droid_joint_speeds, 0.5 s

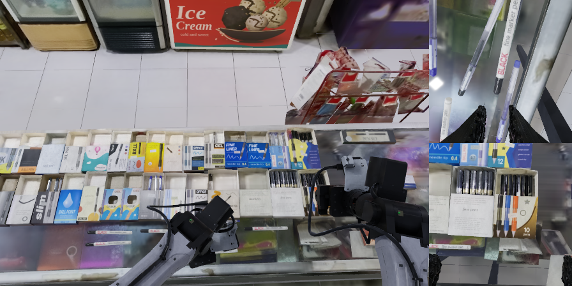R joints -13 67 69 -64 -7 -12, 272 -271 225, 47 2 -88, 0 -100 -2, 94. L joints -42 82 54 -58 0 36, 180 67 89, 5 -5 -100, -98 -20 -3, 20. Camera 40 48 934, 48 -3 -88, -4 -100 1

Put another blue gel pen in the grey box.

[0.00, 0.00, 0.00, 0.00, 0.00, 0.00, 0.00, -0.07, 0.05, -0.20, 0.26, 0.01, 0.07, 0.78]
